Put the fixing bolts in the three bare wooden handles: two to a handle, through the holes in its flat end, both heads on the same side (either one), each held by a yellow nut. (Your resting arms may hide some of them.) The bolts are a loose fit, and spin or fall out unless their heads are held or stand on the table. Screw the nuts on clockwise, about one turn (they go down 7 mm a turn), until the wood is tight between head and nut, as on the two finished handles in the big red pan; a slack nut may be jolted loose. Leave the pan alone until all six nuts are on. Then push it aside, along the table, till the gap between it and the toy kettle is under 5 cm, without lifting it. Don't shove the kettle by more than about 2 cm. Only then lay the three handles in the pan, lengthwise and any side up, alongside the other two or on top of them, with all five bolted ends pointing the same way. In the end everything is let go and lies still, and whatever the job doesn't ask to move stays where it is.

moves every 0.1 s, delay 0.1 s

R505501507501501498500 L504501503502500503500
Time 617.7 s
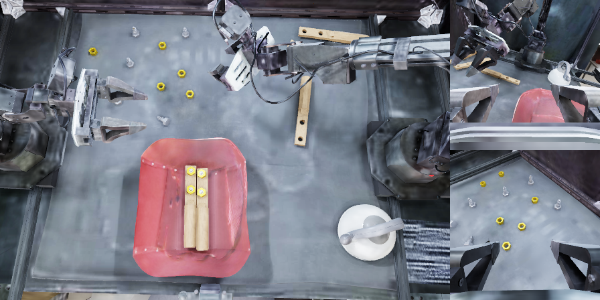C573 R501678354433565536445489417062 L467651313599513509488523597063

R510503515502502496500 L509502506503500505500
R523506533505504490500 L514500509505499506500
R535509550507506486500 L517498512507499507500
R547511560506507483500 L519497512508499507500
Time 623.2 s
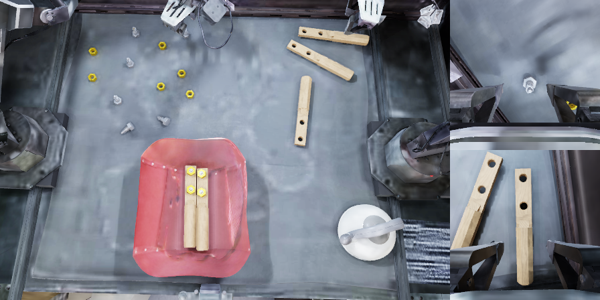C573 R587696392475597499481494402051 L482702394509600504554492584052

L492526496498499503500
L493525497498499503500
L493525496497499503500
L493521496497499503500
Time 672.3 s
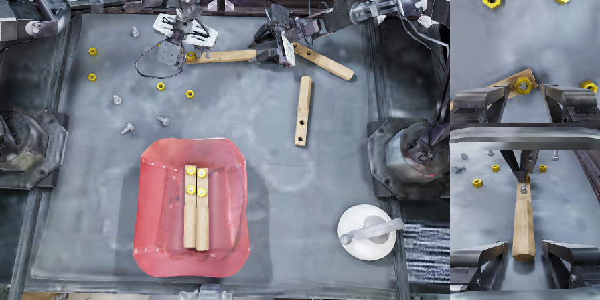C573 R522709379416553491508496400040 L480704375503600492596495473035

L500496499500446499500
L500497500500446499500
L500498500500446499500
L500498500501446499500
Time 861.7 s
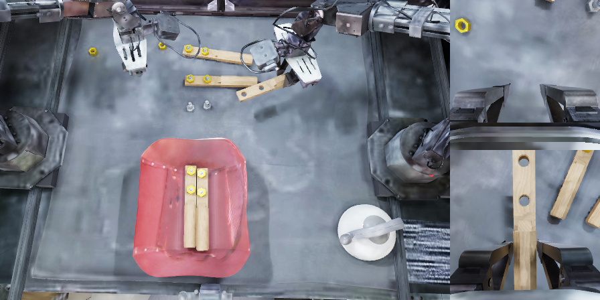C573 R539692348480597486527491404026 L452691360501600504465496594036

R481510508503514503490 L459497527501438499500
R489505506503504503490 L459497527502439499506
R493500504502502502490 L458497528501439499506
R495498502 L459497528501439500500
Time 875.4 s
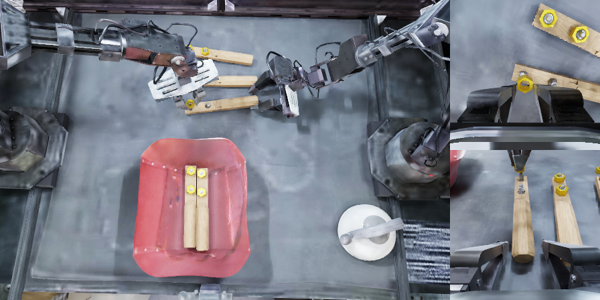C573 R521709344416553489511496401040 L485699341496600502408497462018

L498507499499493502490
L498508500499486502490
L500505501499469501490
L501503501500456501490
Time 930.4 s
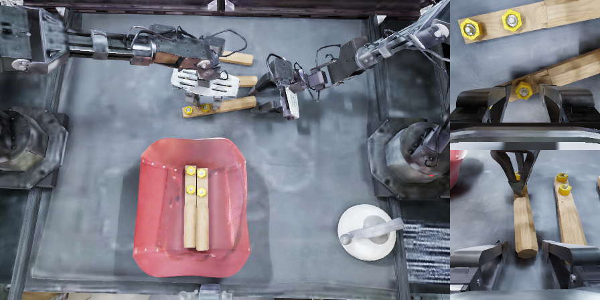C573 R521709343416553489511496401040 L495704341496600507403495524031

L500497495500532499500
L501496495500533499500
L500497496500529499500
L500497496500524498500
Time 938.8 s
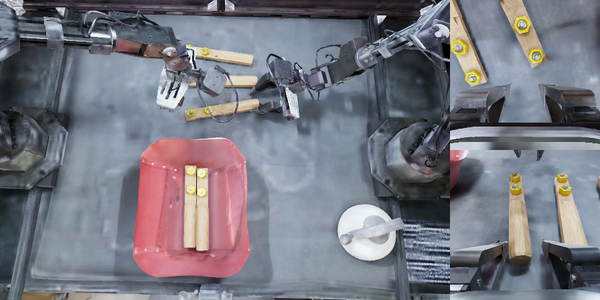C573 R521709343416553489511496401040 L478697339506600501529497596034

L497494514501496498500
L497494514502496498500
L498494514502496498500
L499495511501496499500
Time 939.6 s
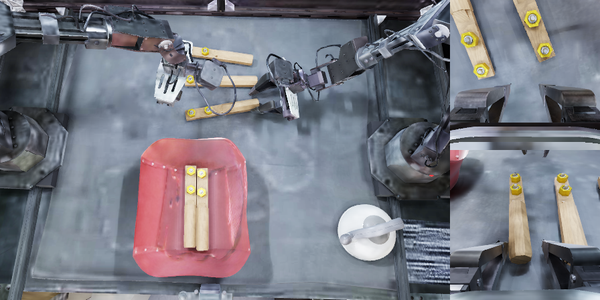C573 R521709343416553489511496401040 L477696342507600502526496596034

L502499501
hold
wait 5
R500501500500500499509 L500492500
R500501500500500499509 L500485499
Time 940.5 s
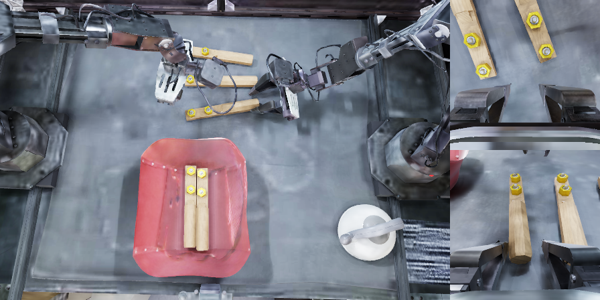C573 R521709343416553489511496401041 L478695342507600502526496597034

R506495501500500500505 L495465501
R511489502 L491449503
R522474503 L468458511500500497506
R531462505 L448475518500501496506
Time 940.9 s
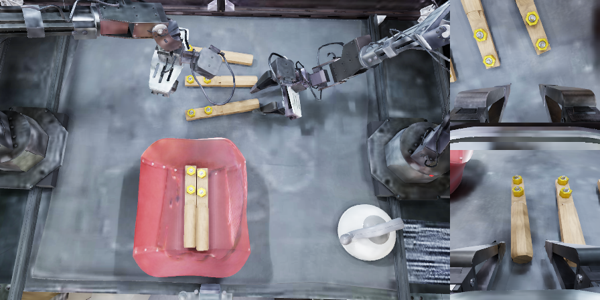C573 R523706342416553488512496401048 L475683343508600502525496597035

R518453491501501493505 L432492522499500497509
R503452473502501486505 L427500522499500498506
R489458455503500481508 L430504519498500498507
R487472467506498487505 L455506509498500499505
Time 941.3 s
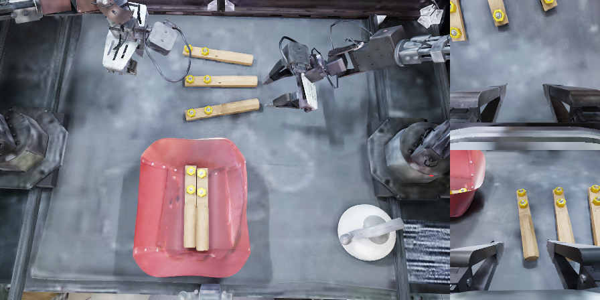C573 R528690337421561489507491401053 L454678352513599503526494596045

R487479474507498489500 L458506508
R490483483505500490500 L473507502
R485483473505499488500 L475506503498500500500
R485485475506499489500 L486507498
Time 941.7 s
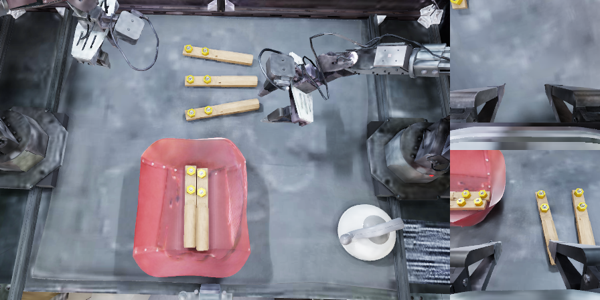C573 R524683326432573489505490401056 L441677357516599503525493597048

R480484465506498485500 L484507500
R484487475506498489500 L489507499
R479492463506498484500 L492507498
R475498453505501478500 L497507496
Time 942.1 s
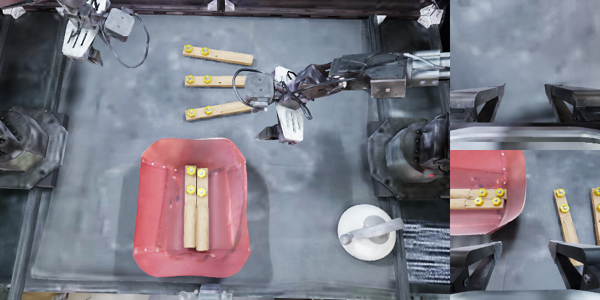C573 R520678314446583491503491400056 L437677358516599503525493597048

R470498438505500474500 L498506495
R469499434505499473500 L498506497
R469502436504500474500 L499504498
R470504436502501474500 L499503499
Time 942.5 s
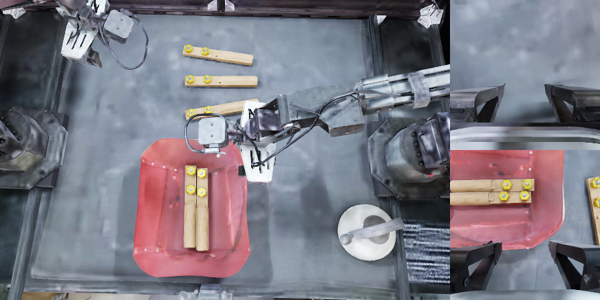C573 R512677293475597494499493400056 L437678357516599502525494597048

R476524449501501479500 L500503499
R481543461501501485500 L500502499
R487553480500501493500
R491554491
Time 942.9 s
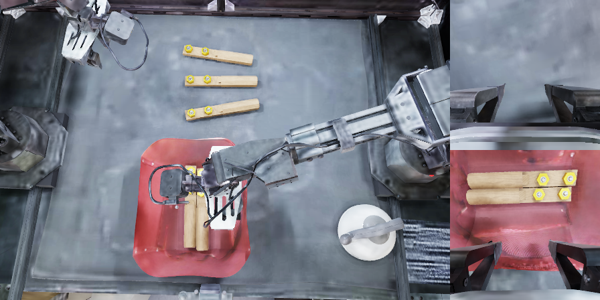C573 R505687277501600495496495400056 L436679357515599501525495597048

R494542497
R497533499
R498518499
R498509500
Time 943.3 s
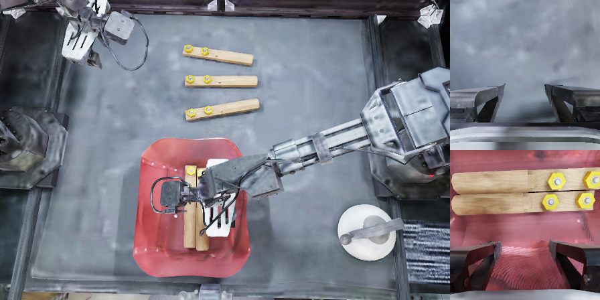C573 R504700275501600494495494400056 L436679357515599501525495597048

R498504500
R499503500
R498503500
R499503500
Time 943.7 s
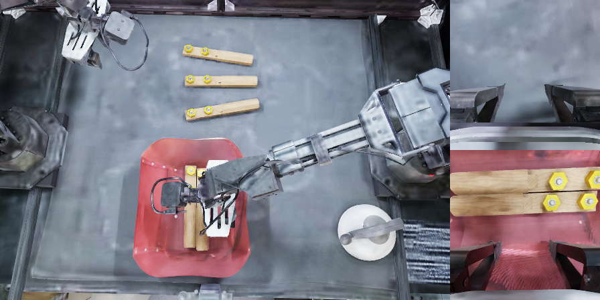C573 R504701275501600494495494400056 L436679357515599501525495597048

hold
hold
hold
hold
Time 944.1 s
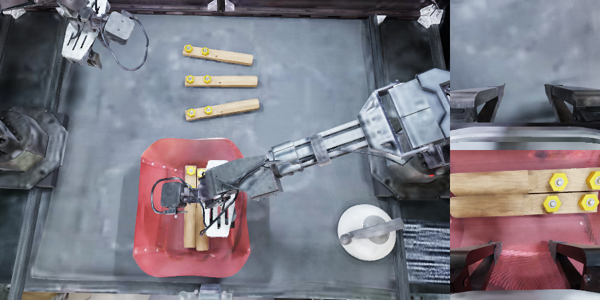C573 R504702275501600494495494400056 L436679357515599501525495597048

hold
R505500500
R510499500
R516497500
R520492498
R527494497
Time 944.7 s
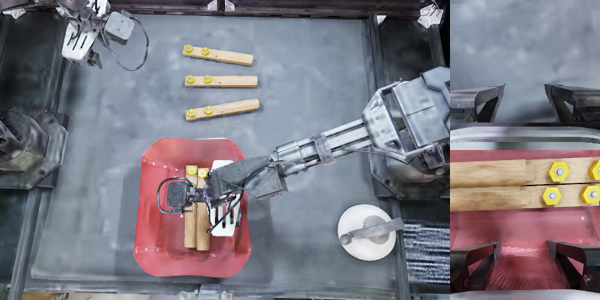C573 R507703276501600495495495400056 L437679357515599501526495597048

R531494497
R533495497
R534496497
R535497497
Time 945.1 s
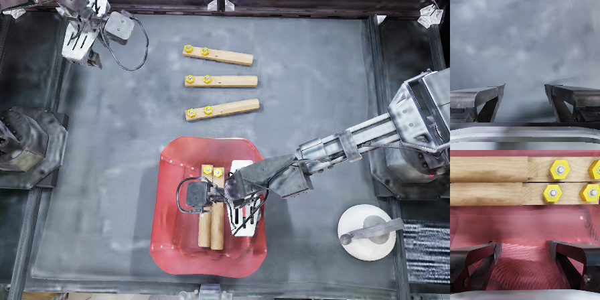C573 R517703276501600495495495400056 L437679357515599501526495597048

R535497497
R535498497
R535498497
R535498497
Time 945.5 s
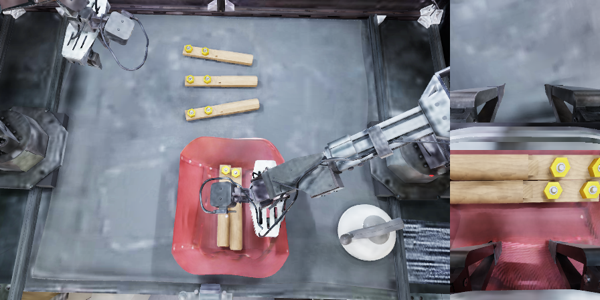C573 R529702275500600495495495400056 L437679357515599501526495597048

R535499497
R535499497
R536500498
R536500498
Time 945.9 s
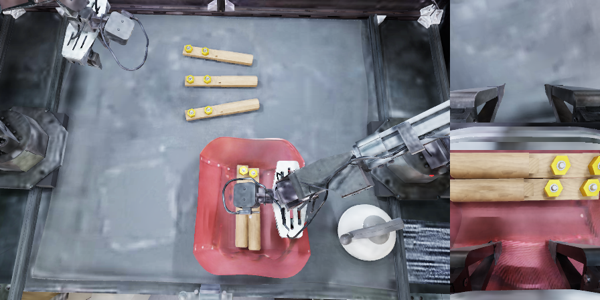C573 R540702274500600495495495400056 L437679357515599501526495597048

R536501498
R532501498
R528502499
R518502499
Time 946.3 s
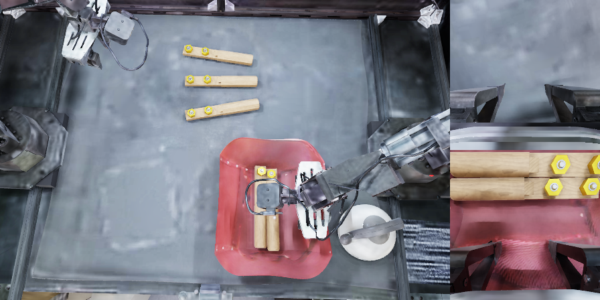C573 R550701274499600494495494400056 L437679357515599501526495597048

R510502499
R505502500
R504502500
R504502500
R504502499
R504502499
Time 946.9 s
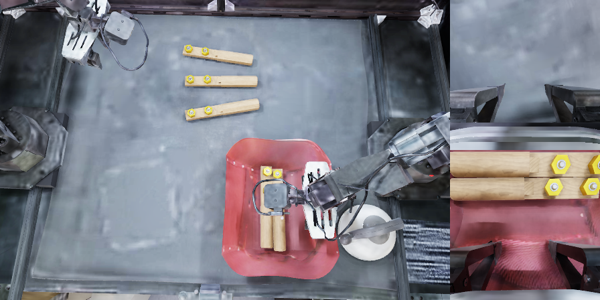C573 R553701273499600494495494400056 L437679357515599501526495597048

R503501500
hold
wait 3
R495494500
R491488500
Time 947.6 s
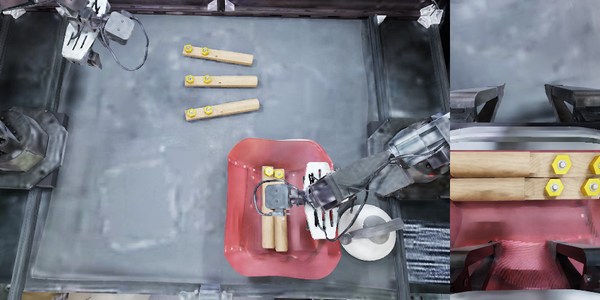C573 R554702273501600495495495400056 L437679357515599501526495597048

R485469500
R481453499
R474446514499499503500
R470446529499498503500
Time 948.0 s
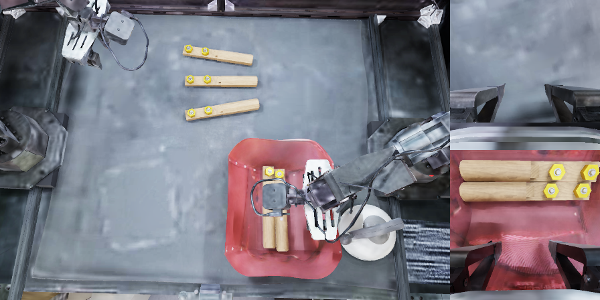C573 R552692273503600495497495400056 L437679357515599501526495597048

R462464548499498503500
R458480559500498503500
R455490565500498502500
R454495567500498502500
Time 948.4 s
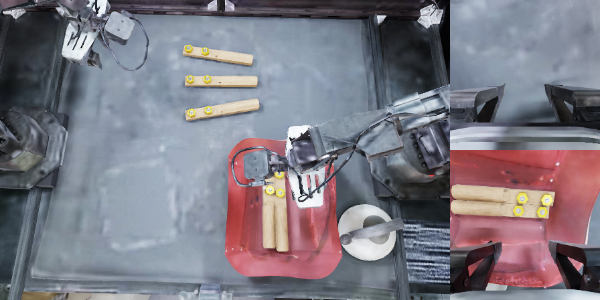C573 R542682289503600495502495400056 L437679357515599501526495597048

R454496567500498502494
R455495567500498502494
R455495568500497502494
R455495569500497503500
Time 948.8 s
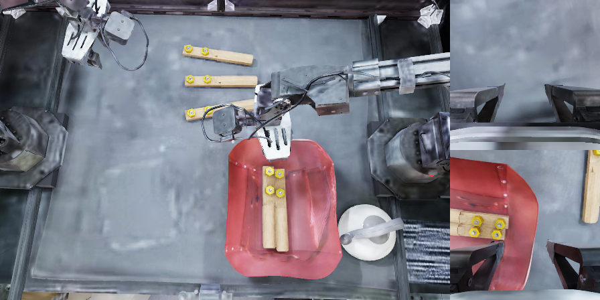C573 R529682311504600494508494400051 L437679357515599501526495597048

R456498569500497503500
R457501569501497503500
R466518554501498503500
R475534540
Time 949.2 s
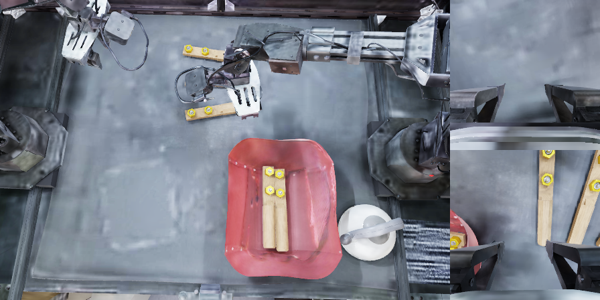C573 R516685333504600494513494401049 L437679357515599501526495597048

R484532523
R489523513501500503500
R494509509
R497502508
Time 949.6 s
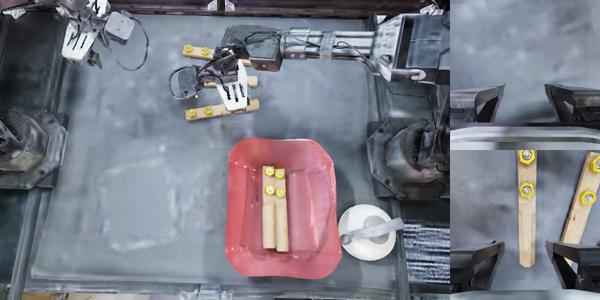C573 R512696339503600494514494401049 L437679357515599501526495597048

R498499507
R498497507
R499497508
R498496507
R498496506
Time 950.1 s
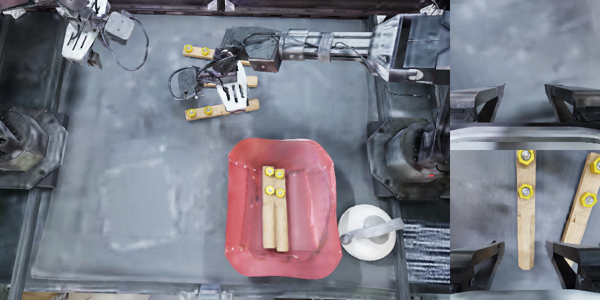C573 R511697339503600495514494401049 L436679357515599501526495597048

R499497504
R498497503
R498497501
R498497501
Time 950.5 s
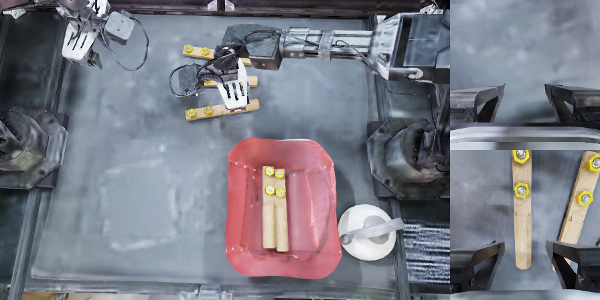C573 R512697341502600495514494401049 L436679357515599501526495597048

R498497500
R498497500
R498497500
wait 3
R496504497
R493509494
R493523493
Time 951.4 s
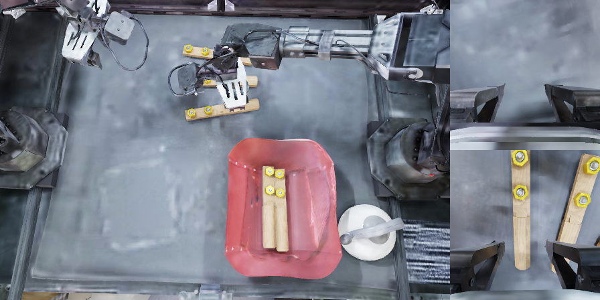C573 R511697341501600495514495401049 L436679357515599501526495597048

R494538492
R498538493
R503534493
R505523493499499497500
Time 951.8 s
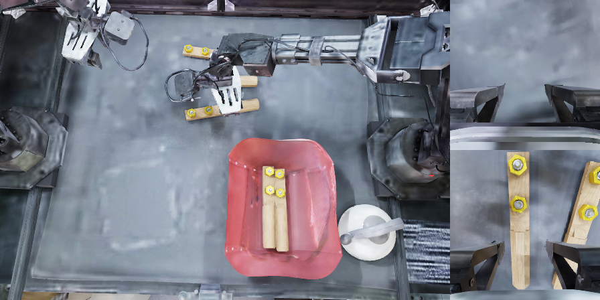C573 R508704341499600496514496401049 L436679357515599501526495597048

R505516494499499497500
R506512494499499497500
R506511494499500497500
R506511493499500497500
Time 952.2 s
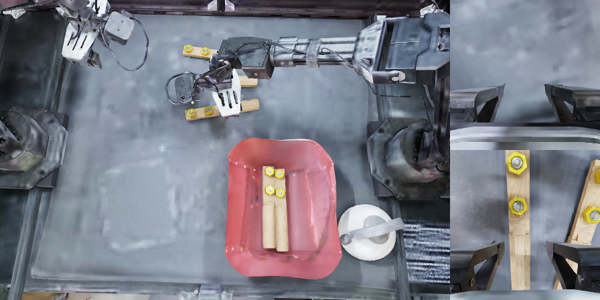C573 R508706341499600496514496401049 L436679357515599501526495597048

R505511494499500497500
R504508495
R503505497
R501502498
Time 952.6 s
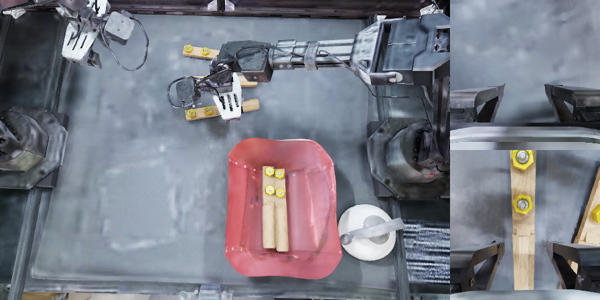C573 R509708339501600495514495401049 L436679357515599501526495597048

hold
hold
hold
hold
R500500501500500500460
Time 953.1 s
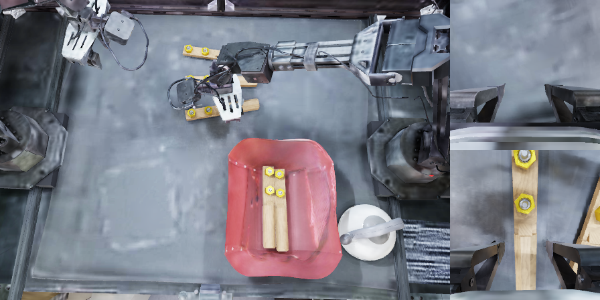C573 R509709339501600495514495401049 L436679357515599501526495597048

R500500501500500500460
R500500501500500500465
R500500500500500500475
R500500500500500500475
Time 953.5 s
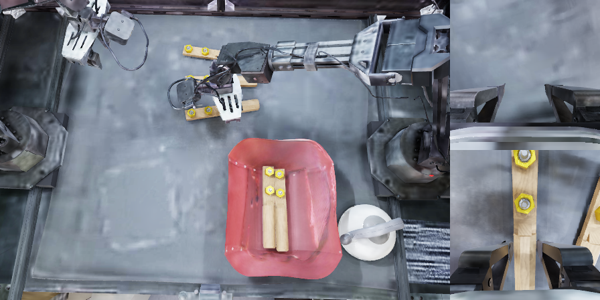C573 R509709339502600495514495401026 L437679357515599501526495597048

R501500500500500500475
R501492500
R501485500
R502464498500502500490
R500442497501503502490
R504430483502513504490
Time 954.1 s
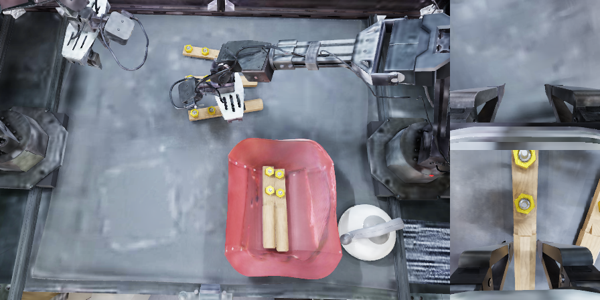C573 R511705338505600494512493401026 L437679357515599501526495597048

R511429469504523504490
R518435456504530504490
R525443450504531502490
R530454447504535501490
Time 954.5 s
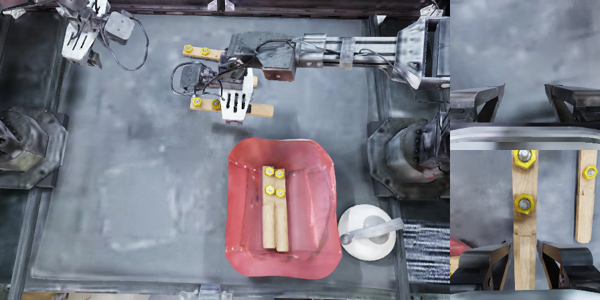C573 R515684327502600496481497402026 L437679357515599501526495597048

R533463444504538500490
R535477441504540500490
R537485439503542499490
R537492438503542499490
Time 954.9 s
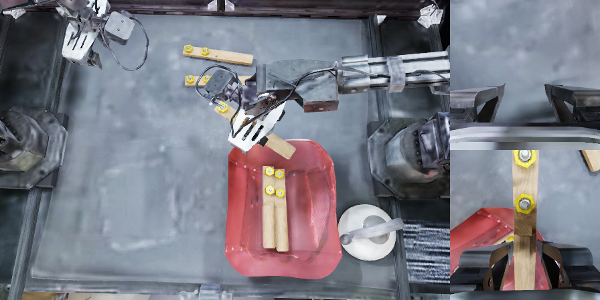C573 R526674305503600500435502424026 L436679357515599501526495597048

R537495438503542498490
R537497438502542498490
R538498438501542497490
R533515447501536497490
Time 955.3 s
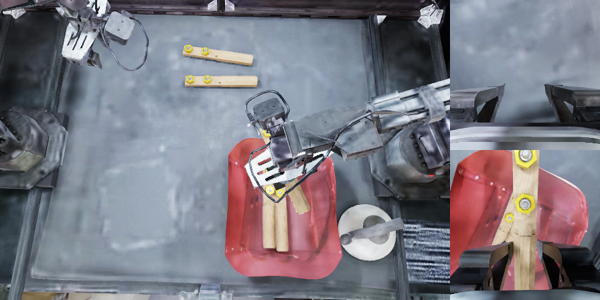C573 R537673282507600500404507472026 L436679357515599501526495597048

R528531454500530498490
R516546474500517499490
R507554490501507499490
R502546500
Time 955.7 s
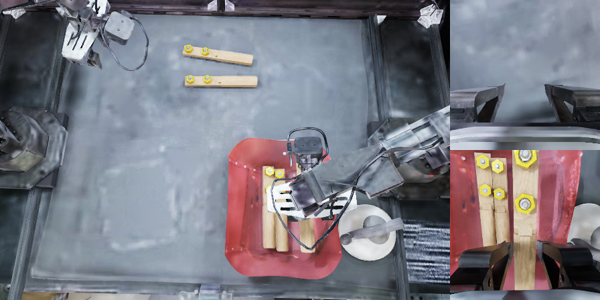C573 R545684267508600498400508504026 L436679357515599501526495597048

R501534502
R501519502
R501510502
R501505502
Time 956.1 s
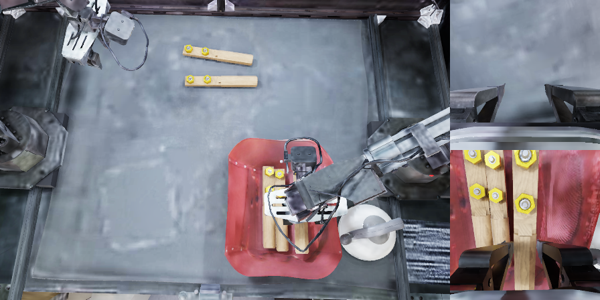C573 R545694267508600498400508505026 L436679357515599501526495597048

R502504502
R501502502
R501501502
hold
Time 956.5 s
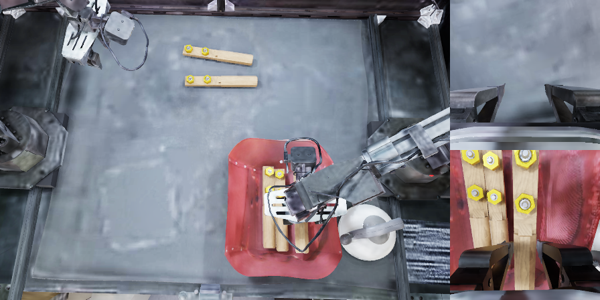C573 R545695267509600499401509505026 L436679357515599501526495597048

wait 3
R500505500
R501511501
R501517502
R501521502
R501521502
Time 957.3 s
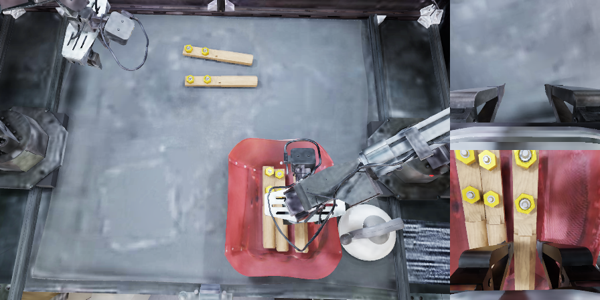C573 R546699267509600499401509506026 L436679357515599501526495597048

R500519501
R499514501
R499510501
R499506500
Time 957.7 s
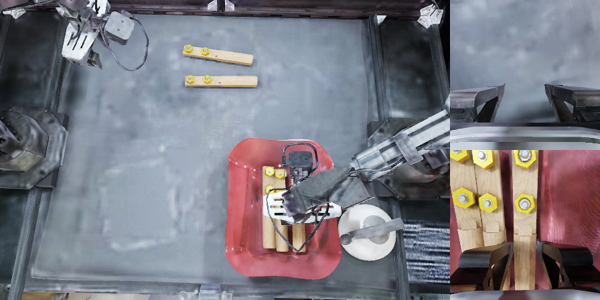C573 R546705268509600499401509506026 L436679357515599501526495597048

R500503500
hold
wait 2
R501500500499500499514
R501499500499500499507
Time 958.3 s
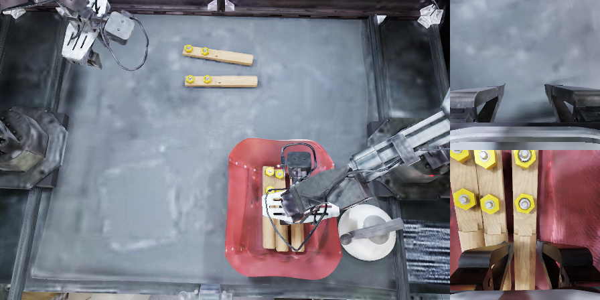C573 R545706268509600499401509506027 L436679357515599501526495597048

R501499500499500500505
hold
R499492500
R498485500
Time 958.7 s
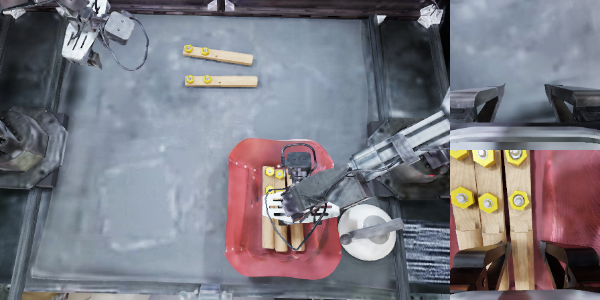C573 R546706268509600498401509506033 L436679357515599501526495597048

R495471499
R492460498
R489443501499498502500
R489432506499496503500
